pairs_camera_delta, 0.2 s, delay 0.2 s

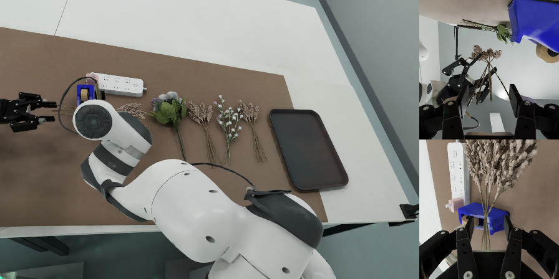R -352 -86 815, -35 -15 93, -3 99 15, 51. L -486 -87 772, 94 -4 33, -22 -81 55, 56. Camera 851, 27 -50 -82

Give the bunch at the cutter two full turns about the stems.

R: position x=-1 y=-6 z=+1 rotation rx=+7.4 ry=+1.1 rz=+2.7 grip=-1 | L: position x=-2 y=-1 z=-2 rotation rx=-52.2 ry=+1.9 rz=-17.7 grip=-17
